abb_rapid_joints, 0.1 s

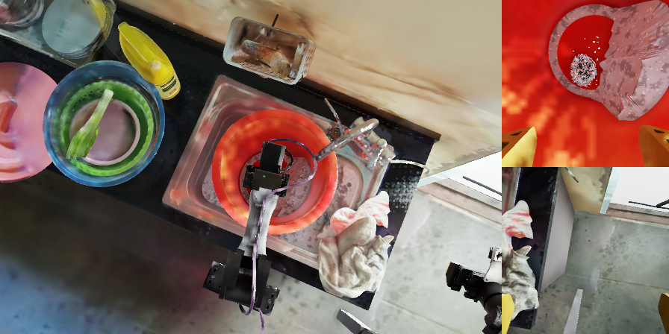R joints -12 76 91 -79 -10 -19, 281 -257 466, 45 9 -89, 17 -99 -1, 93. L joints 10 94 63 -50 0 -1, 310 287 256, 15 3 -99, 20 -98 0, 66. Camera 141 263 1675, 13 5 -99, 40 -92 0
T_ROB_R: MoveAbsJ [-11.6,76.4,91.5,-79.4,-10.3,-18.6], vmax, fine, tool0;
T_ROB_R: g_MoveTo 93.0;
T_ROB_L: MoveAbsJ [10.4,93.7,63.0,-50.3,0.1,-1.2], vmax, fine, tool0;
T_ROB_L: g_MoveTo 65.9;

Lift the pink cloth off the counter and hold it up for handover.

T_ROB_R: MoveAbsJ [-10.5,77.7,88.7,-75.6,-15.4,-23.8], vmax, fine, tool0;
T_ROB_L: MoveAbsJ [13.3,88.5,67.4,-58.3,0.5,2.9], vmax, fine, tool0;
T_ROB_L: g_MoveTo 67.3;
